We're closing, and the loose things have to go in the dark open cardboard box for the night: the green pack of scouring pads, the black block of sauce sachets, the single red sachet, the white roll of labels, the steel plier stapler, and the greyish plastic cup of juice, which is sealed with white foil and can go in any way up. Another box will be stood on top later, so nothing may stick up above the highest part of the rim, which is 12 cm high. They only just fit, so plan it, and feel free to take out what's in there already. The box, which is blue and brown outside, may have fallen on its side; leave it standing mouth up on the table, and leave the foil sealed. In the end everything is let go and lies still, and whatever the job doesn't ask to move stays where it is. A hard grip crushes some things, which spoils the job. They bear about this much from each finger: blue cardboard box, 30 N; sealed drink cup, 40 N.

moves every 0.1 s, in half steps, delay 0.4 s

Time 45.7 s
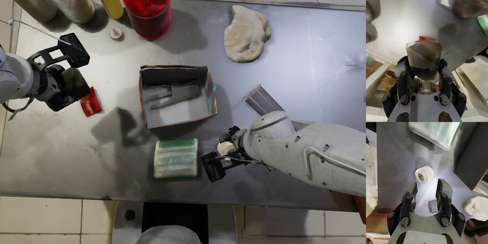C585 R540696247481598494457497590048e585566228 L431668283514599509556500417059e415552221

R501504496
hold
hold
hold
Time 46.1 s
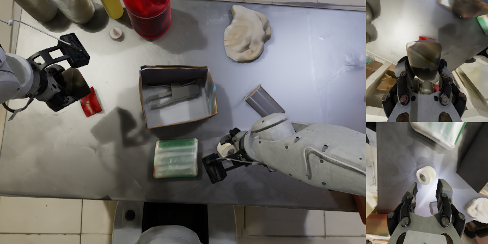C585 R541698246481598493457498590048e585567228 L431668283514599509556500417059e415552221

hold
R500500500498500500540
R500500500498500500540
R500500500500500500535
R500500500500500500515
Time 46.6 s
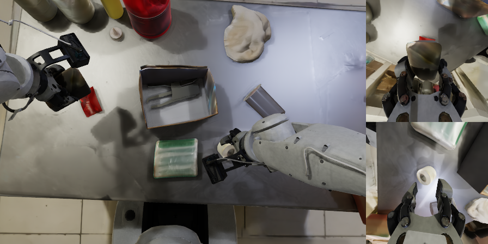C585 R541698246481598493457498590048e585568228 L431668283514599509556500417059e415552221

R500500500500500500505
hold
hold
hold
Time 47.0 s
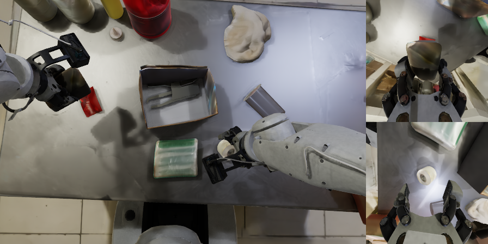C585 R540698245480598492457498590093e585568229 L431668283514599509556500417059e415552221

R502524498500496500500
R501546496500492500500
R499556492498494500500
R499550496
R499542496
R500528498
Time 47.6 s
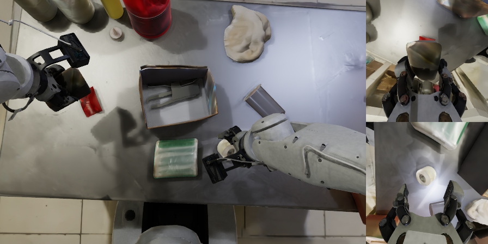C585 R541702246481598492455498589093e585571230 L431668283514599509556500417059e415552221

R500522498
R498520500
R500518498
R500514498
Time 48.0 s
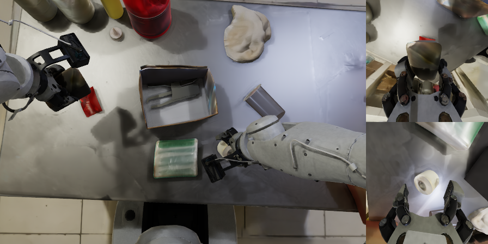C585 R541710245481598491454499589093e584577234 L431668283514599509556500417059e415552221

R498512498
R498514498
R498514500
R500514500
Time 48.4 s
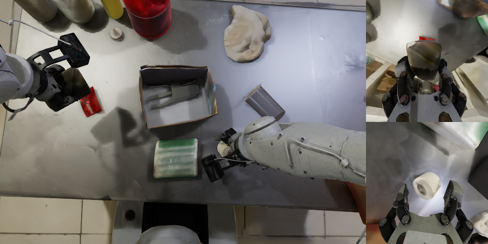C585 R541714245481598492454499589093e583580236 L431668283514599509556500417059e415552221

R498508500
hold
hold
hold
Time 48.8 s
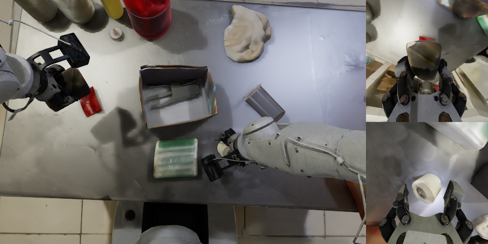C585 R541716245481598492454499589093e582582237 L431668283514599509556500417059e415552221

hold
R498500500500500500460
R500500500500500500460
R500500500500498500460
R500500500500498500460
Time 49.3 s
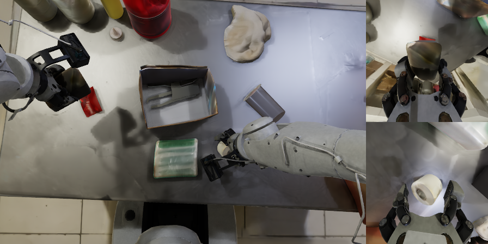C585 R541717245481598491454499589093e582582237 L431668283514599509556500417059e415552221

R500500500500500500460
R500500498500500500460
R500474500
R500450500
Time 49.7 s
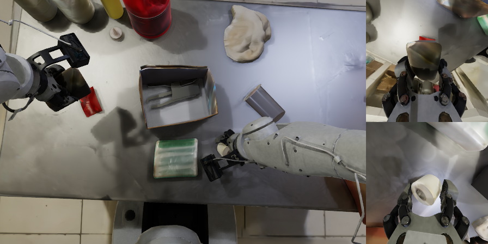C585 R541717245481598492454499589071e582582237 L431668283514599509556500417059e415552221

R496426513502508500490
R491418518502514500490
R483406529504524499490
R480400536504532499490
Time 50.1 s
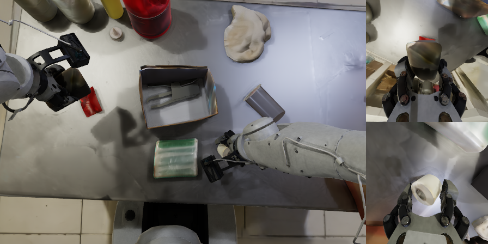C585 R541712244481598491454499589071e583578235 L431668283514599509556500417059e415552221

R476416540506534499490
R476436540506536499490
R476458537504536499490
R476470537504534499490
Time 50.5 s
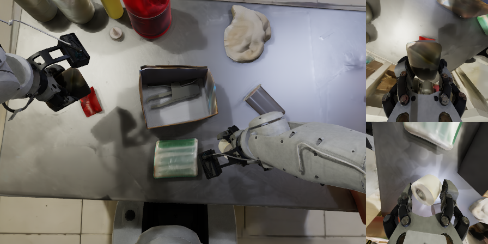C585 R538695248480598494470500595071e584568229 L431668283514599509556500417059e415552221

R476482537504534497490
R476488537504536497490
R476494537504536497490
R477498534504534499490
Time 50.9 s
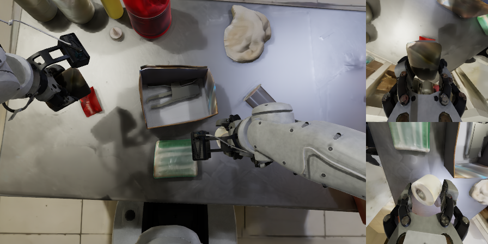C585 R533686255480598501497498600071e582561225 L431668283514599509556500417059e415552221

R477498532502534500490e488512514
R477500532502536498490
R473498533502536500490
R475498531502536500490
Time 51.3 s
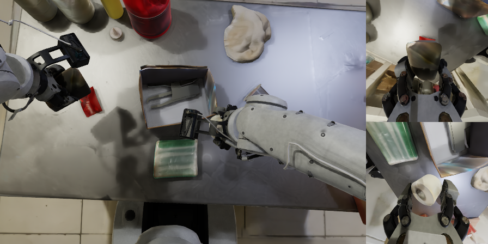C585 R528684262482598509523496597071e578561226 L431668283514599509556500417059e415552221

R475498533502536498490
R475498533502534498490
R473498533502534500490
R475496533502536500490
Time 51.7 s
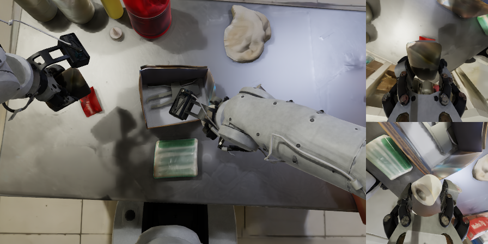C585 R523684269486598514549494587071e574563229 L431668283514599509556500417059e415552221

R475496533502536500490
R475496533502536500490
R475496533502536500490
R473496533502536500490
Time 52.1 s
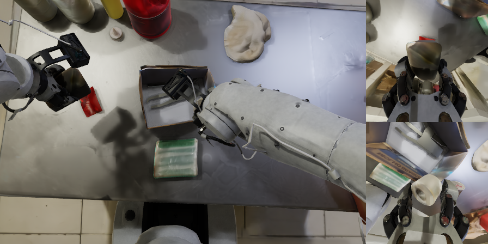C585 R518683275492598518570493571071e569566232 L431668283514599509556500417059e415552221

R473494533502536500490
R476494528502532500490
R483496519502520500490
R486498514500516500490
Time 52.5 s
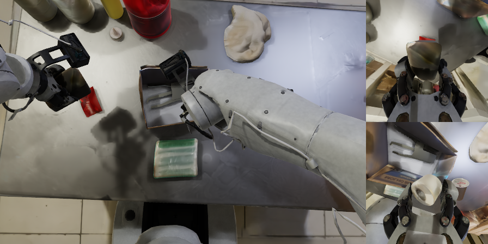C585 R514682282498598521587492549071e565569234 L431668283514599509556500417059e415552221

R486498514500518500490
R488496514502516500490
R490496512502512500490
R492498512500510500490
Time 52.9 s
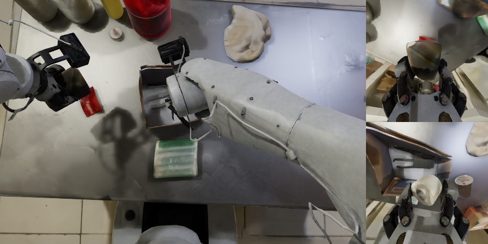C585 R510682286502598522594491533071e560572236 L431668283514599509556500417059e415552221

R491498510500510500490
R493498509500510500490
R491496510502510500490
R493498507502508500490
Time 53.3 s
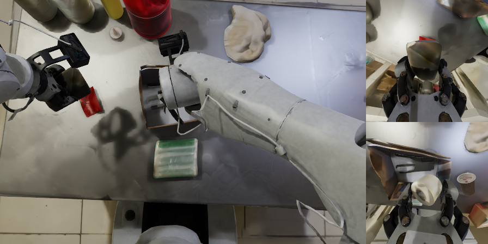C585 R508681289504597522597490524071e558574237 L431668283514599509556500417059e415552221

R494498503
Re489494496
Re489494496
R503496506
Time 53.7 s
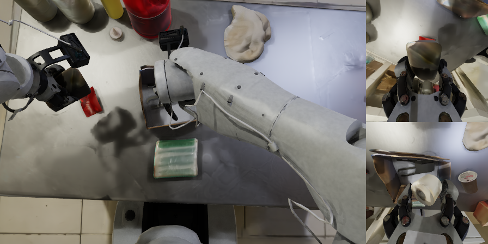C585 R507681290506597522598490516071e556575237 L431668283514599509556500417059e415552221

R501498506
R500498502
hold
hold
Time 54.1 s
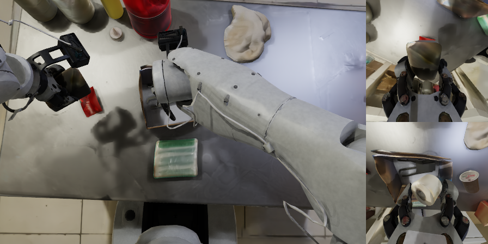C585 R507681290506597522598490516071e555575237 L431668283514599509556500417059e415552221

hold
hold
hold
R505524503
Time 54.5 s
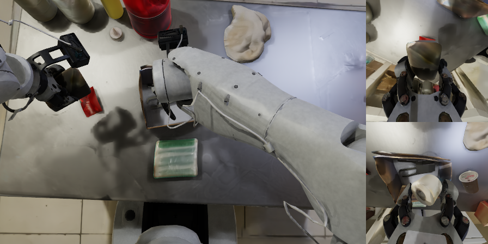C585 R507681291506597522598490516071e555575237 L431668283514599509556500417059e415552221

R509548507500498498490
R513570506
R511576506499500496490
R509550503
R506546501
R509550507500500498490
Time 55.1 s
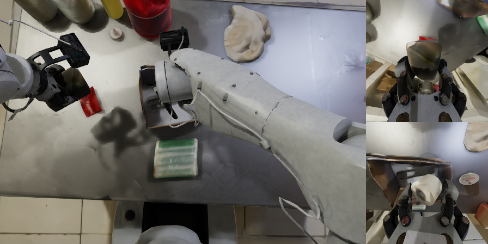C585 R508688292507597523598489517071e554579239 L431668283514599509556500417059e415552221

R510550500
R506542501
R505536503
R504528499
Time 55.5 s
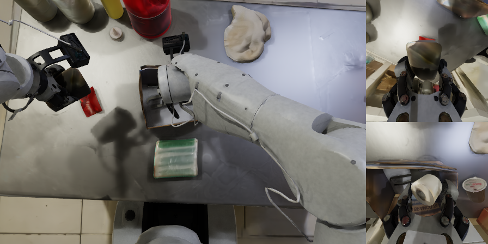C585 R510698294508597523598488516071e553586241 L431668283514599509556500417059e415552221

R504524499
R502520502
R504520499e488510500
R500512498e488506500
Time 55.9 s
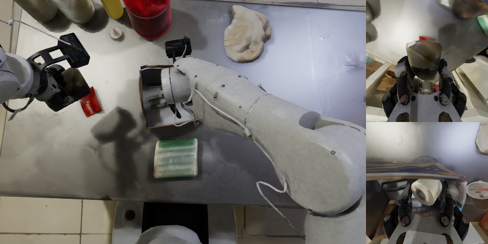C585 R511705294509597523598487516071e552591242 L431668283514599509556500417059e415552221

R502510500
R502512502
R504516499
R504516499
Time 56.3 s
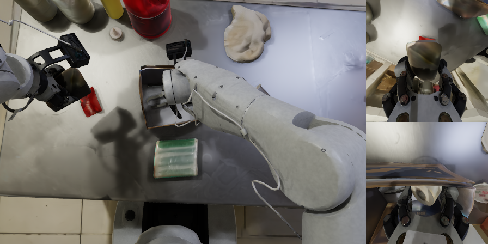C585 R511708294509597522598487517071e551593243 L431668283514599509556500417059e415552221

R502512500
R500506498
hold
hold
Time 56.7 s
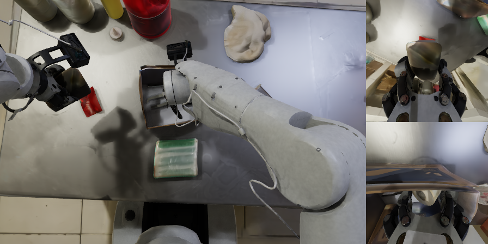C585 R512710294509597523598487516071e550594243 L431668283514599509556500417059e415552221

hold
R500502500500500498514
R500502500500500498510
R502502498500500498508
hold
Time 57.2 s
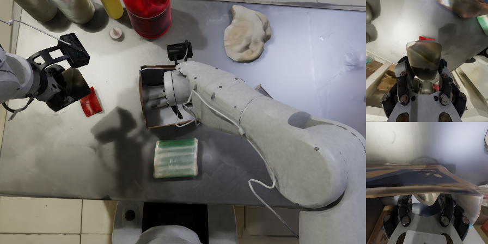C585 R512710294509597523598487516071e550595243 L431668283514599509556500417059e415552221

hold
hold
R498474498
R495446497
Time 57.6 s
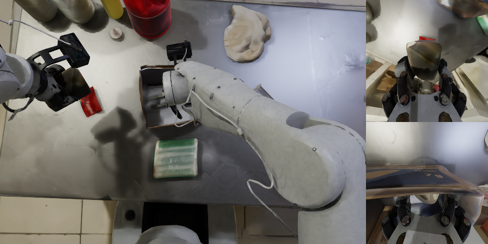C585 R512711294509597523598487517080e550594243 L431668283514599509556500417059e415552221

R492424501
R494420501
R494432501
R494432499
R495428495500498502500
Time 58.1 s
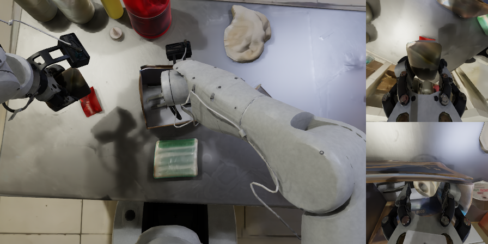C585 R511703293510597522598486517080e550589242 L431668283514599509556500417058e415552221

R495434497
R494436487500488500500
R494434475498478498500
R494430475498478498500
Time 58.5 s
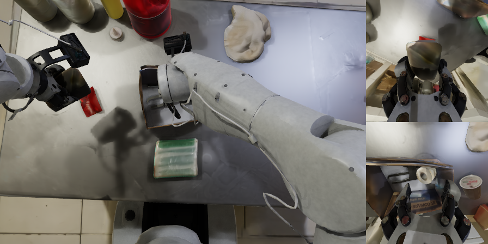C585 R511690292510597522598486517080e552579239 L431668283514599509556500417058e415552221

R494440466496474499500
R493448457496466499500
R496464450496462499500
R496474452494462499500
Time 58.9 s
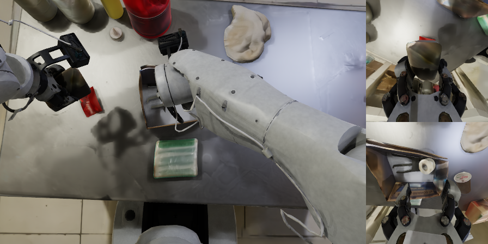C585 R510677288508597521595486529080e554569234 L431668283514599509556500417058e415552221

R496488450493464497500
R494494450495464497500
R493502446494462499500
R493506448494464499500
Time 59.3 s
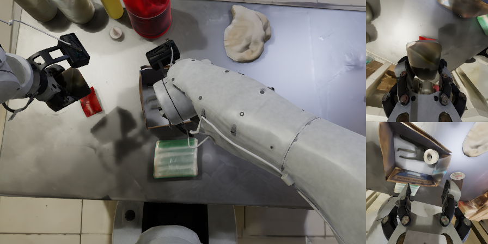C585 R509671278504598518584487553080e556561229 L431668283514599509556500417058e415552221

R494514450493464497500
R494518450493462497500
R493526448494462499500 L522502500502504498490
R493532448494464499500 L545504503502510498490
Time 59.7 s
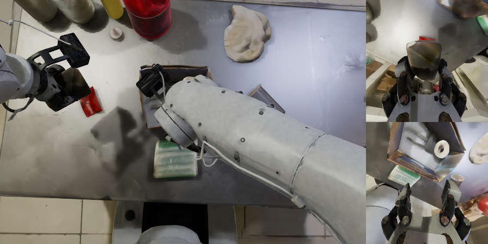C585 R508671268501599515567488574080e557558226 L431668283514599509556500417058e415552221

R494536450493466497500 L565506503501514496490
R494538454493470497500 L574508504501516496490
R494532463496476499500 L565506503501514496490
R496536464496476499500 L565506503501514496490
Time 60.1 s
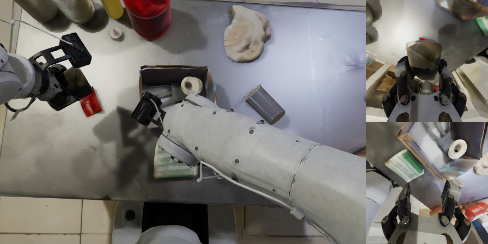C585 R507676258499599511544491589080e557558226 L435668283516598510554500416058e416552222

R496542462494474499500 L568508505501514496490
R498544462494476499500e491526520 L568508505501514496490
R498548464494476499500e489532522 L568506505503514495490
R495554460494476499500 L572506506503516495490
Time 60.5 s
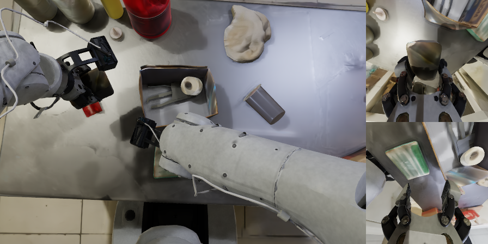C585 R506683251499600508526493596080e554560228 L448670284520598509545499411058e421553225

R496552462493478497500 L568506505502516498490
R499544468495482497500 L570506505502514498490
R498538478498484498500e499534520 L572508504501516496490
R499532482498488500500e508536521 L570508505501514496490
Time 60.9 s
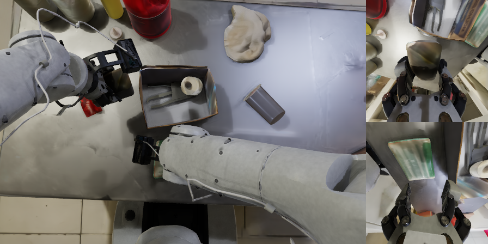C585 R506693244499600504508496600080e551565231 L462671285524597508535499406058e426555228

R495518485496494501500 L561506504501512496490
R495504495 L555504503501512496490
L545504503501510496490
Re515510508 L537504502502508498490
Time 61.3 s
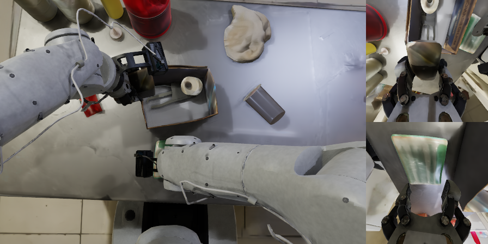C585 R506701239500600502496498600080e548571234 L475673286526596506525499403058e432557231

Re518512509 L529504501500506498490
L524502500
L518502501500504500490
L516502501
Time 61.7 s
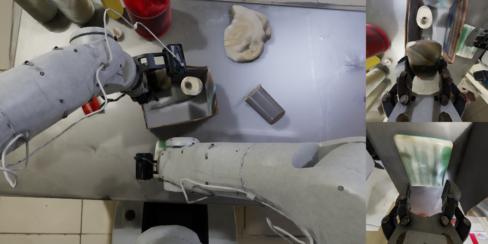C585 R506701239501600502495498600080e549573235 L485673287529596506519500402058e437560233

L514502502502504500490
L512500500
Re515510508 L512500500500502498490
Re515510508 L514502502500504498490
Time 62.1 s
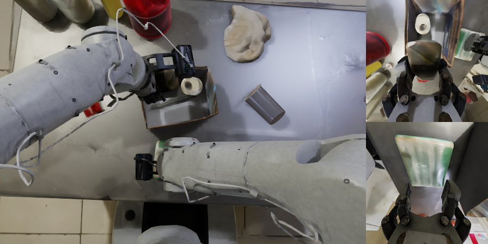C585 R506701239500600501495499600080e551574236 L489674287529595505516500401058e439561234

L510502500
L506500499
hold
hold
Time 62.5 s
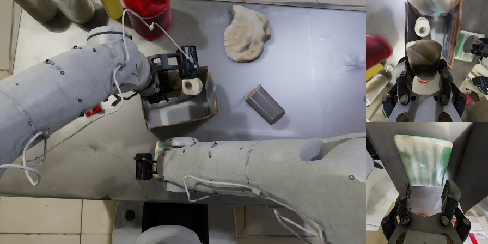C585 R505701239500600501495499600080e552575237 L491674287530595504514500401058e440561235

hold
L502524500
L502548500
L496568499
L492574499
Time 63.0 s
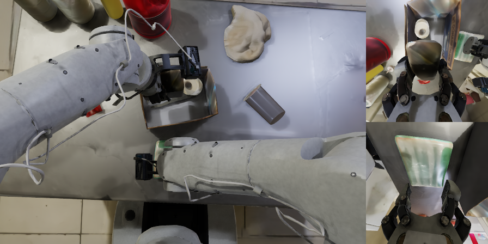C585 R505701239500600501495499600080e552575237 L491674287531595504514500401058e440563236

L494550499
L493542497
L496544503
L494536499
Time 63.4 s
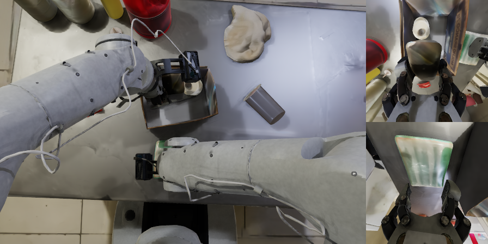C585 R505701239500600501495499600080e552575237 L491685287531595504513500401058e442568238

L496528499
L496530503
L496524499
L496522501
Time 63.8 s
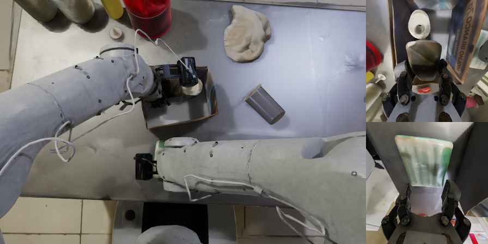C585 R505701239500600501495499600080e552575237 L491693287531595504513500401058e443573241

L498522502
L498524500
L498514500
L496512503
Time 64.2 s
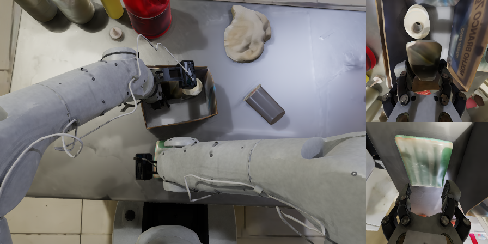C585 R505701239500600501495499600080e552575237 L490697287531595504513500401058e443577242

L498512502
L498514500
L498514500
L498514502
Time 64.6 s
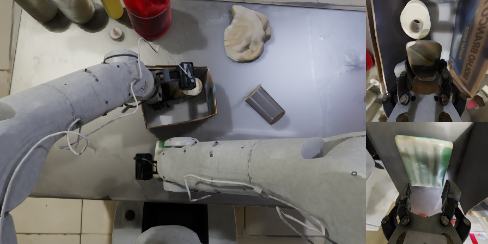C585 R505701239500600501495499600080e552575237 L490700287531595504513500401058e444579243

L498510502
L498506500
hold
hold
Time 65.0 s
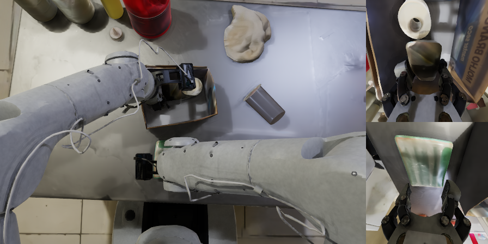C585 R505701239500600501495499600080e552575237 L490703287531595504513500401058e444581243

hold
R500500500500500500540 L498502500500500500514
R500500500500500500540 L500500500500500500512
R500500500500500500528 L500500500500500500509
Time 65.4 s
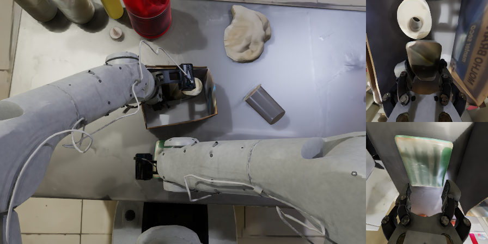C585 R505701239500600501495499600080e552575237 L490704287531595504513500401058e444581244

R500500500500500500509
hold
hold
hold
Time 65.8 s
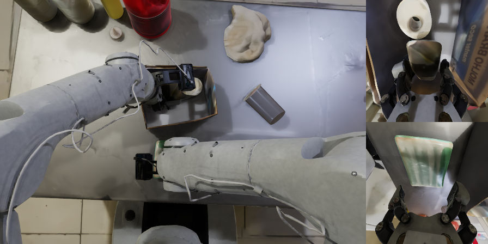C585 R505701239500600501495499600119e552576237 L490704287531595504513500401068e444581244

R500526498500502500500 L500472500
R499550496 L500446500
R501554494 L501426504
R501544496 L500424502
R500532500e504534512 L500436502
R502526500e510530511 L502436498498494498500
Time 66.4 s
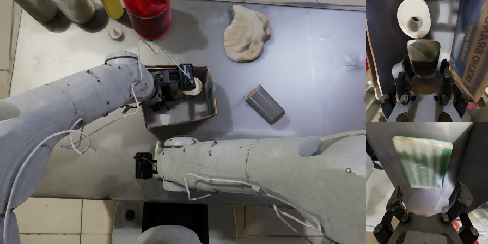C585 R505706239500600502496498600120e551578238 L490699287531595504513500401068e444578242

R500522498 L501430492493488495500
R500518498 L501438494495490495500
R500522498 L500444490490484491500
R500526498 L501442482484474487500
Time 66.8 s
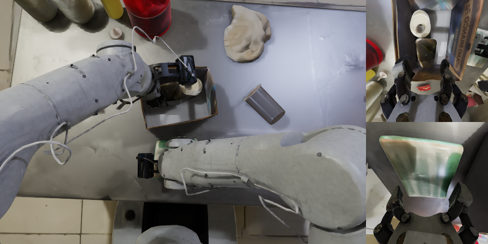C585 R505713239500600501496499600120e550585240 L490686287531595504515499401068e441569239

R502520498 L499436482484470487500
R502510498 L499438482484472487500
R502504498 L501438482484472487500
R502502498e509506503 L499438482482470487500
